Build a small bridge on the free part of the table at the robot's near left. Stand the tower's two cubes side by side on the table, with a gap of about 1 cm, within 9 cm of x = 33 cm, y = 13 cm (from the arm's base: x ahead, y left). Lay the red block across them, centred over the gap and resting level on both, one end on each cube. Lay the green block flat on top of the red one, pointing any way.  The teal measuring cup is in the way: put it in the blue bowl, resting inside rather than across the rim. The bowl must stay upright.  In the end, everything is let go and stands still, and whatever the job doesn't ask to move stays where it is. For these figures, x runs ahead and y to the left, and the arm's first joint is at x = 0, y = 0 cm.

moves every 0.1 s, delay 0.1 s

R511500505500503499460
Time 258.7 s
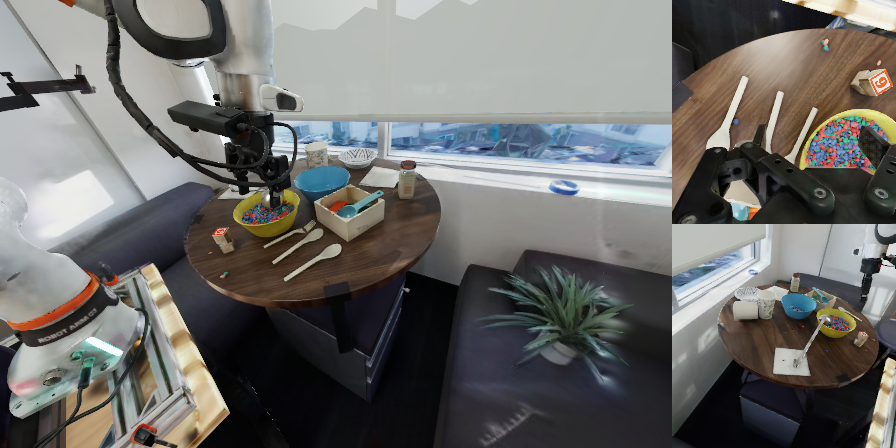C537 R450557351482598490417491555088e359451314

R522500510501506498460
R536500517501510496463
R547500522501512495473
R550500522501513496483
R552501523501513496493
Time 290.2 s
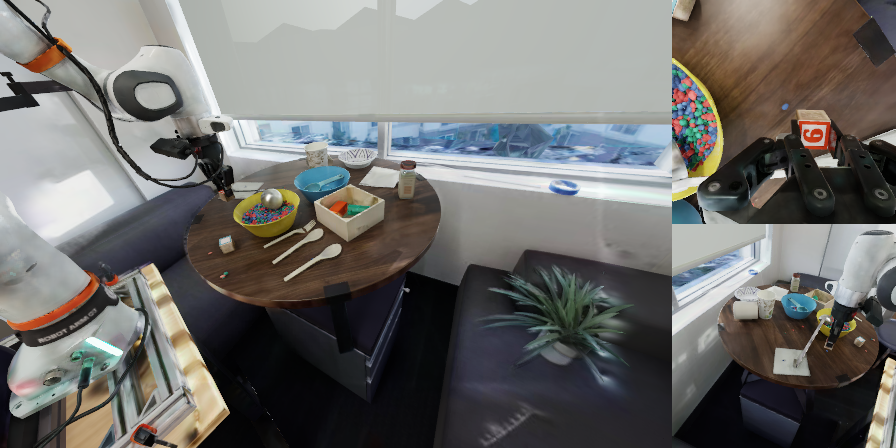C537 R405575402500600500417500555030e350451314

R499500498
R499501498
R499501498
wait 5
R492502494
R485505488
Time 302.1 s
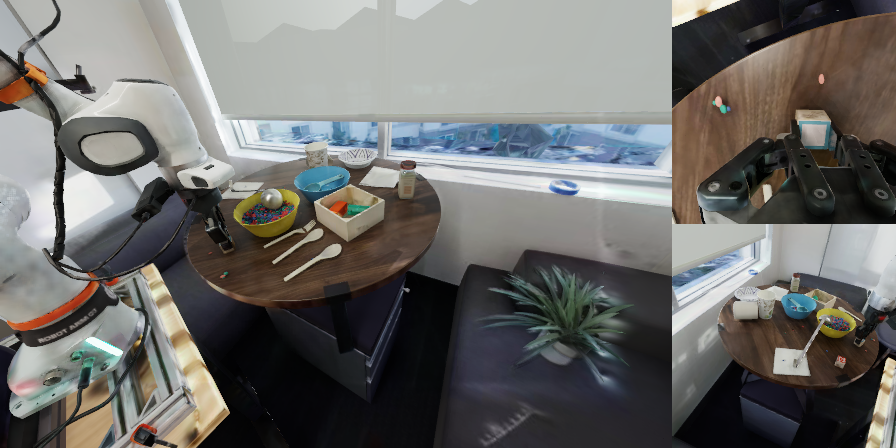C537 R418588358500600500457500590030e338453304

R499488500500500500470
R499478500500500500470
R497461506500495500490
R494448512501489499490
R488451524501486499490
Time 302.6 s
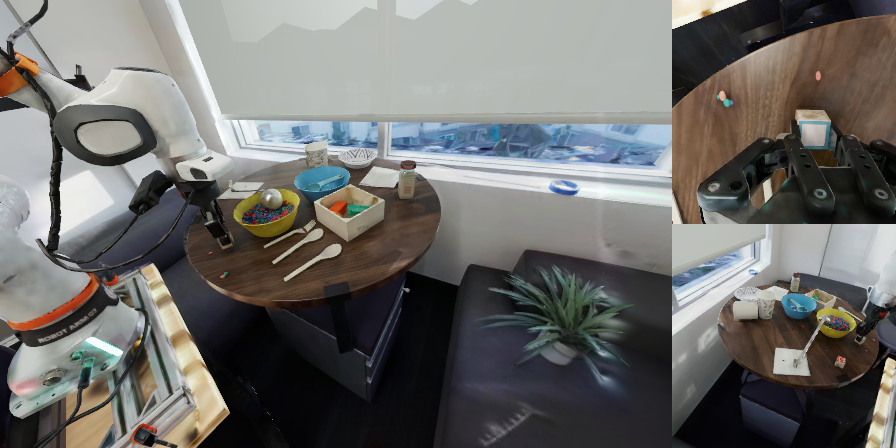C537 R418580359499600499453501588030e335454301

R484459532501485499490
R481472534501486500490
R479484539500486501490
R478492542500486501490
R479496542500487502490
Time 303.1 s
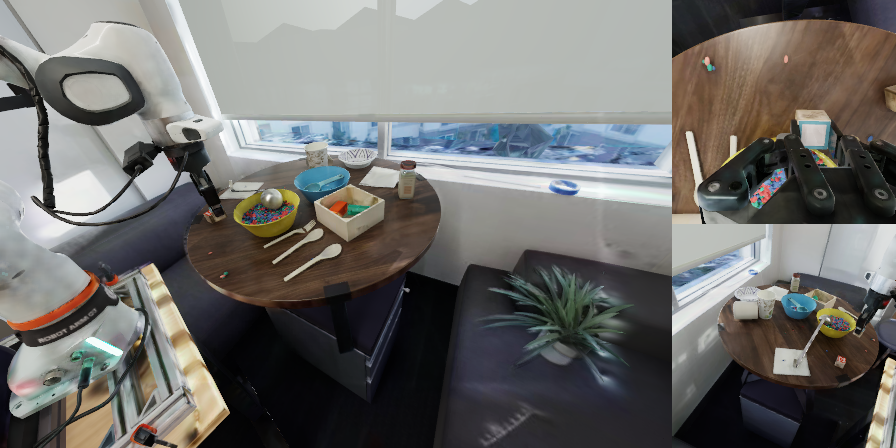C537 R413569372502600500438501578030e333456296

R480501544499487502490
R481504546500487503490
R483506546500487502490
R484510545500488502490
R486513541501489502490
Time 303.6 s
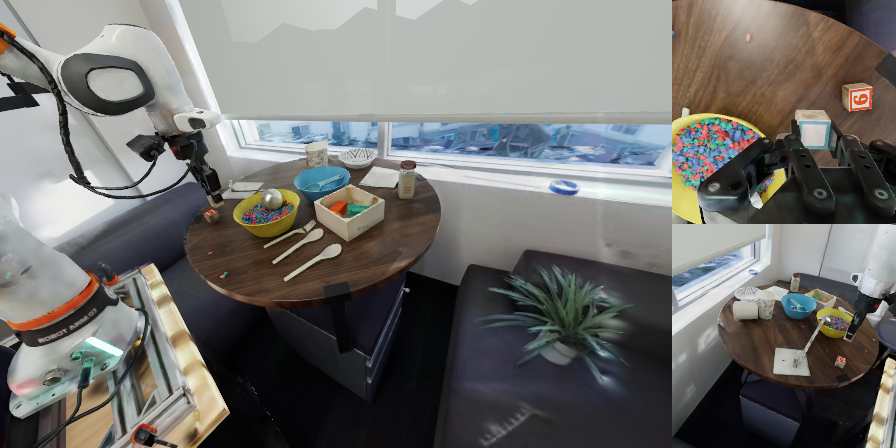C537 R406569386502600499425502566030e339454300

R488513537501491502490
R490512532501492502490
R492509525501494502490
R493508521501496501490
R494508518502497501490
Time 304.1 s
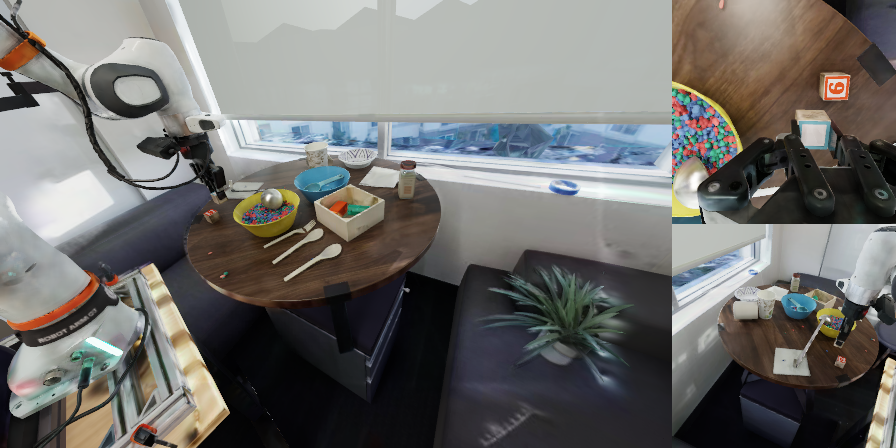C537 R403573395501600498419502558030e345452308

R494507517502498501490
R494507516
R494507515502498501490
R494507515
R493506515
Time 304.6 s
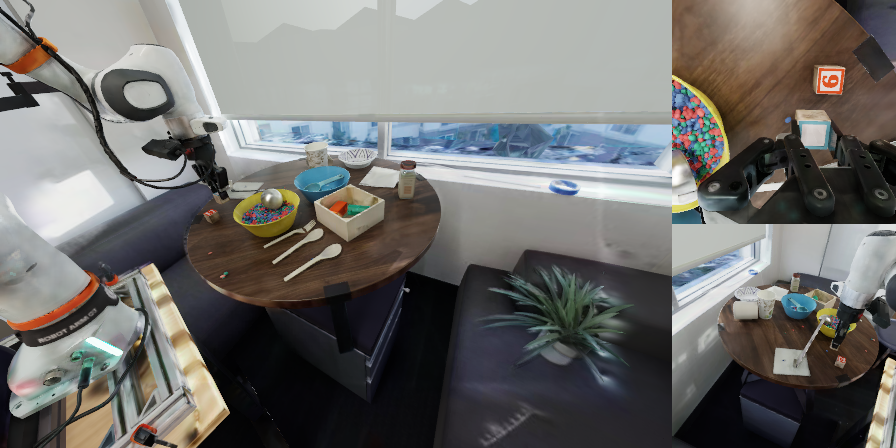C537 R402575399502600498417502556030e347451311

R494505512
R495503510
R496502508
R496501507
R496501507
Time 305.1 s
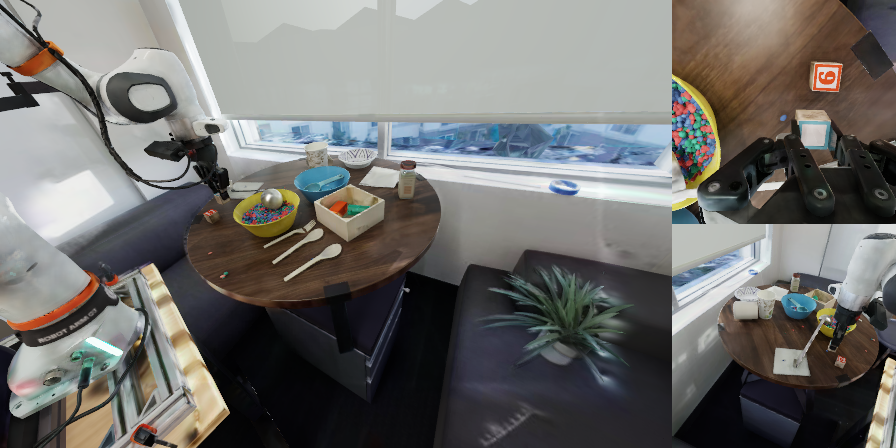C537 R402576400501600499417502555030e348451313

R497501506
R499501503
hold
hold
hold
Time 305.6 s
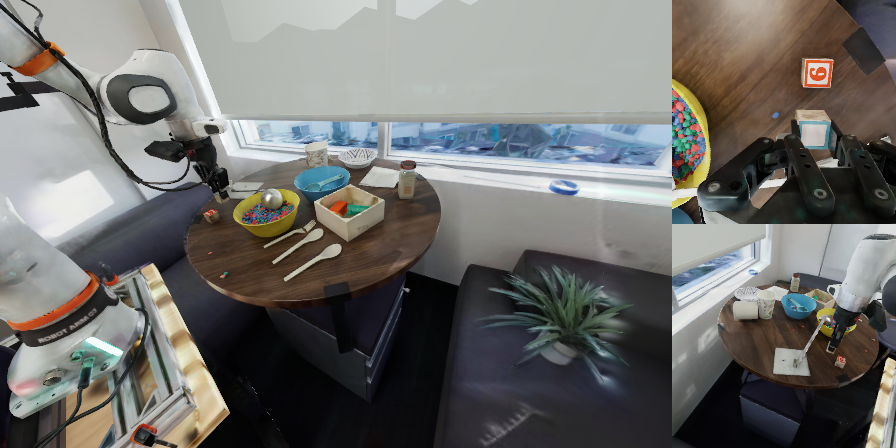C537 R401577402500600500417500556030e348451313

hold
hold
hold
hold
hold
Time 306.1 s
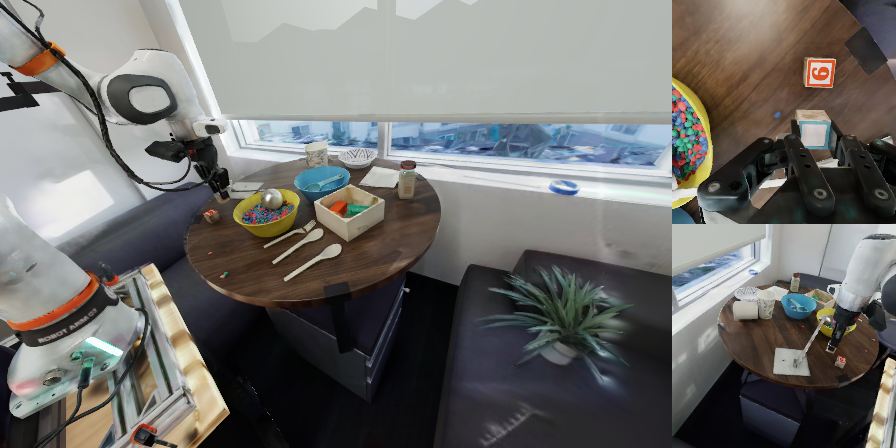C537 R401577402501600500417500556030e349451314

R495508499
R491514498
R489519497
R490517496
R492516495
R494515496
R495514496
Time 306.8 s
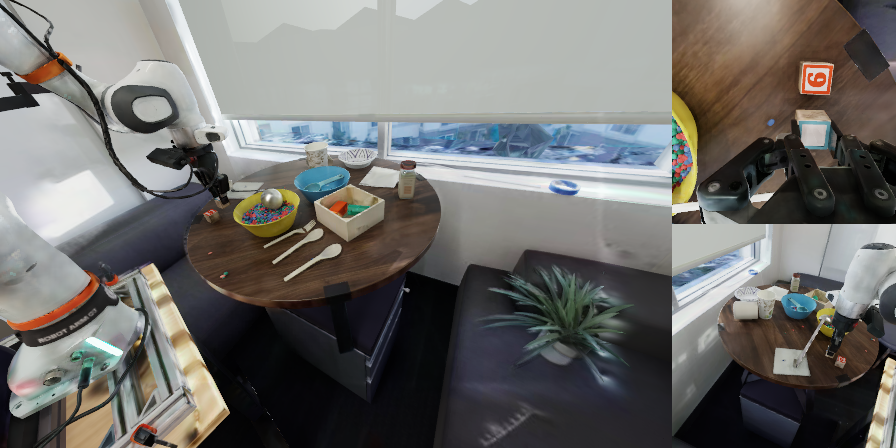C537 R399582402500600500416500555030e350451316

R495514496
R495513497
R495513497
R495512497
R496510497
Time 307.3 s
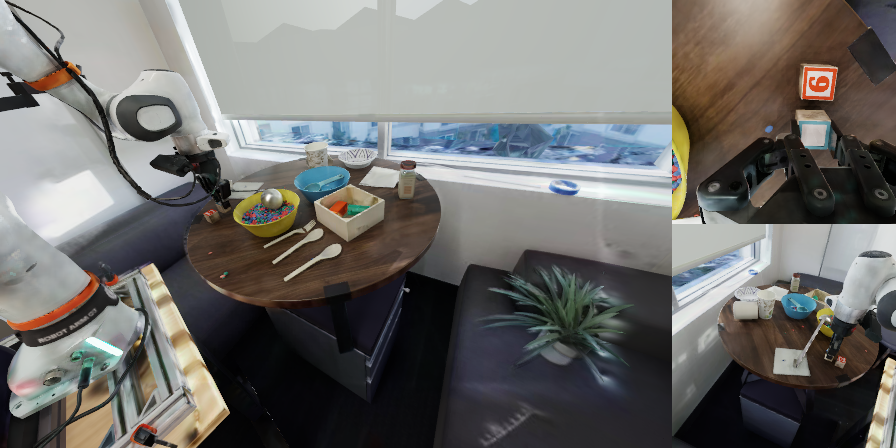C537 R399586402500600500416500554030e351451319

R496507496
R496504496
R496502496
R496502496
R496502496
R497501497
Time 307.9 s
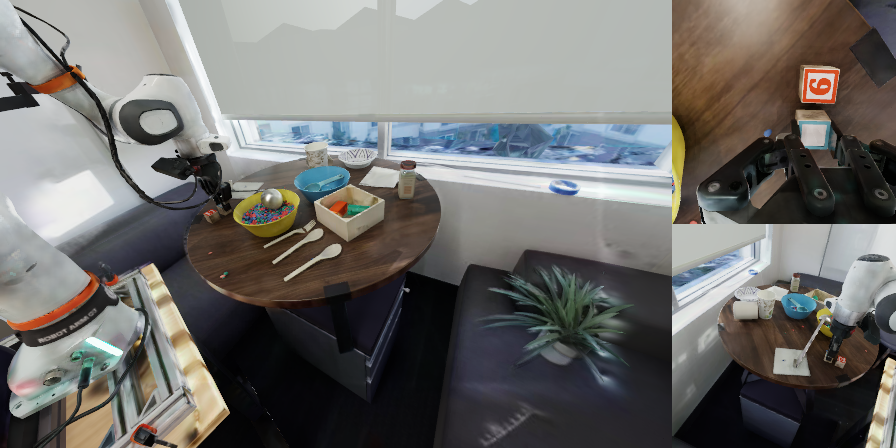C537 R398587401500600500416500555030e352451320

R497500498
R498499499
R498499498
R498499498
hold
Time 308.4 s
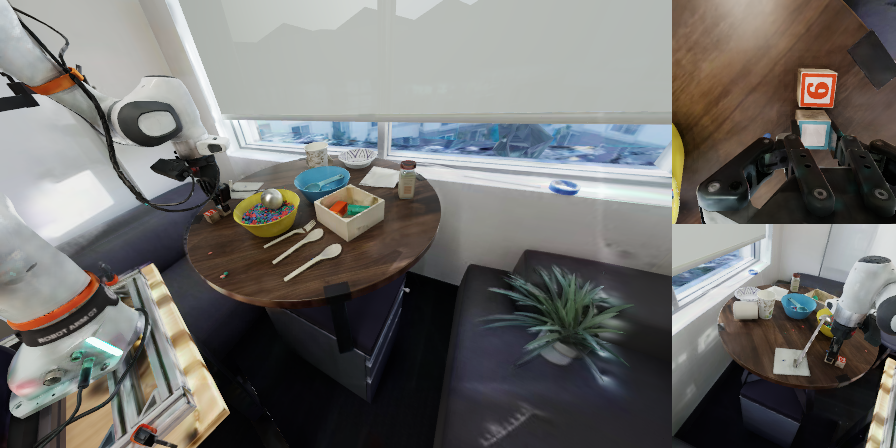C537 R397588401500600500417500556030e352451319

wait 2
R502499500
R502499501
R502499501
R502500500
R502500500
R502500500
hold
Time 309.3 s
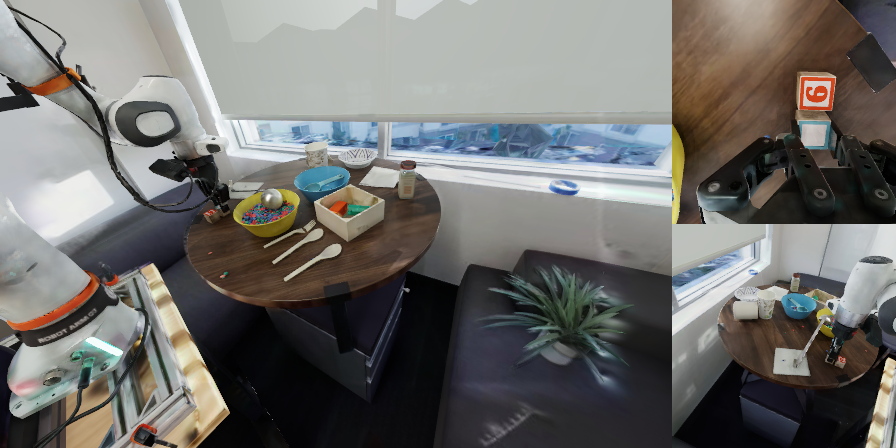C537 R397587401501600500417500556030e351451319

hold
hold
hold
R500500501500500500540
R500500501500500500540
R500499501500500500540
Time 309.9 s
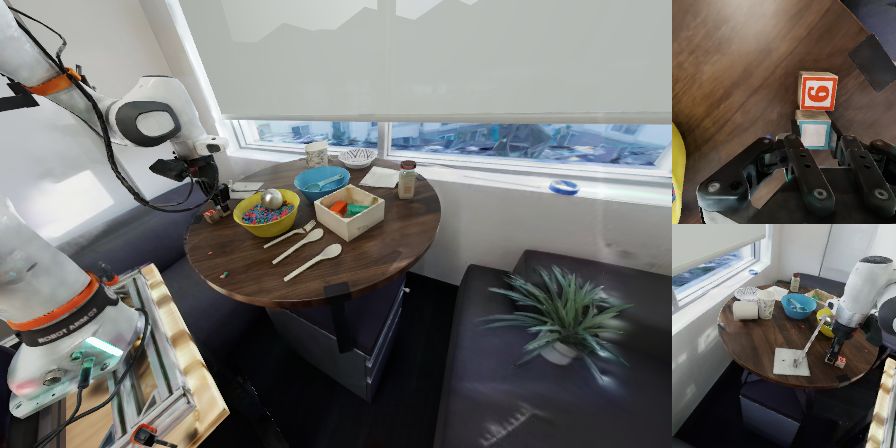C537 R397587400501600500417501556038e351451319

R500499501500500500534
R501486501500503501525
R501473501500505501516
R507456499499513502506
R511443496499519504500
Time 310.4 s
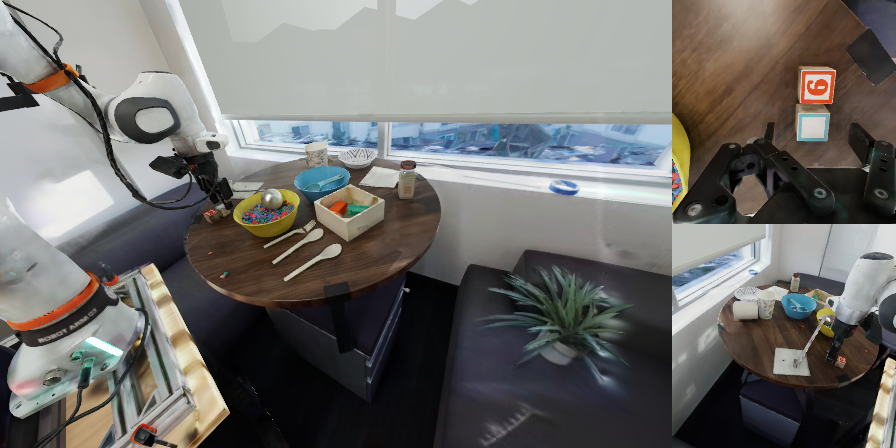C537 R399583401501600501420500559073e350451316

R524442492499524505500
R536447489499526506500
R542463487499525506500
R543478488498524507500
R538489491498521507500
